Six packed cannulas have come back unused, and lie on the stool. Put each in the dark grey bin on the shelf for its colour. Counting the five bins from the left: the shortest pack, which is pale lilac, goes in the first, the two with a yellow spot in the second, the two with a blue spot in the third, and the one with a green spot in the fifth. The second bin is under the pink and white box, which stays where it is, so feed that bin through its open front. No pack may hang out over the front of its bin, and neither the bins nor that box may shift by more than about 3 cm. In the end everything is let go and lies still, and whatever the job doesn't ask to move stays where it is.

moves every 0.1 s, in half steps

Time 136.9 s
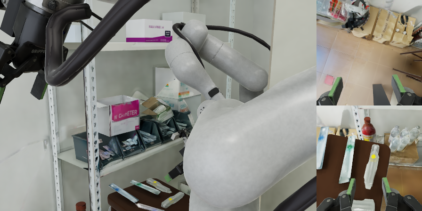C511 R508622507439570538554503584054e528502574 L437526371455588513534503594091e583483338

R504522494504502494500
R502520495504500494500
R501516493
R502512495
R499506498
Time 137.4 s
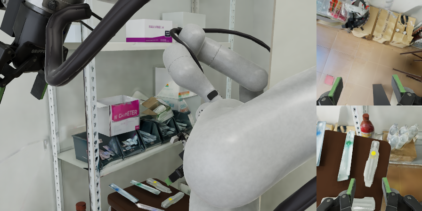C511 R509625506441571539555500583054e526506574 L437526371455588513534503594091e583483338

hold
R497498503
R497498503
R497498503
R497496503
R497496503
R498496501
R498496501
R498494501
R498494501
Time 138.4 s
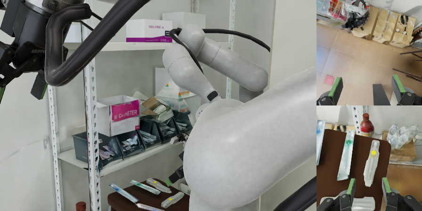C511 R509626506441571539555499584054e526507573 L437526371455588513534503594091e583483338

R498496501
hold
hold
R503502503
R503502503
R505502502
R504502500
R504502500
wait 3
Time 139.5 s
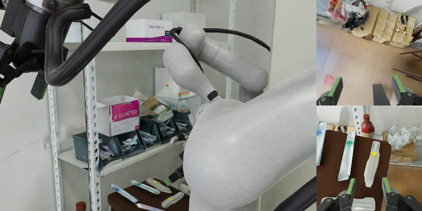C511 R508625506441571539554499584054e526506573 L437526371455588513534503594091e583483338

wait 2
R495514504
R490530507
R484544509
R480550505
R481546498e482552508
R485540491e481558511
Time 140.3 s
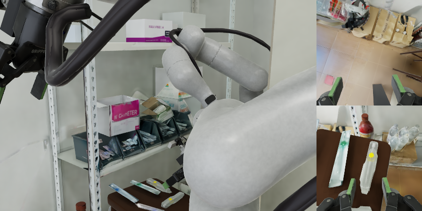C511 R506630510440570539555499584054e526507573 L437526371455588513534503594091e583483338

R492532486
R497528488
R498522490
R496518491e480562523
R496514491499504498491e479564527
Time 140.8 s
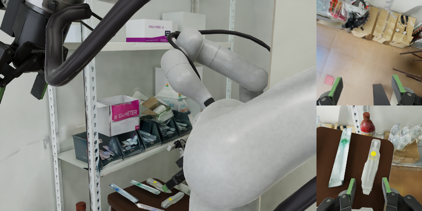C511 R506633509440570538554500584054e525510574 L437526371455588513534503594091e583483338

R498514492498504496491
R500512491498504496460
R499508489498502496460
R501508488500502496460e483564530
R507510490500500496467e484562527
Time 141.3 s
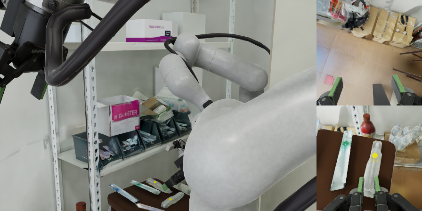C511 R504633508439569539555501584022e523516577 L437526371455588513534503594091e583483338

R510514493499500494477
R512514497499500494478
R511498499500500496478
R510484498e498512519
R511450499e503492525
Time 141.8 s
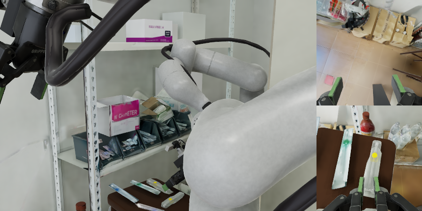C511 R504632507441571539556500583022e522522581 L437526371455588513534503594091e583483338

R509416500
R507424506
R508446514
R510472517
R513486518
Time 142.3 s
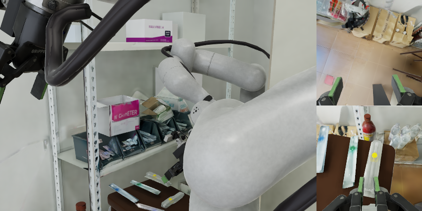C511 R504624506442572538556501583022e522522585 L437526371455588513534503594091e583483338

R512488517
R512486517
R507486515
R501484511
R496486506
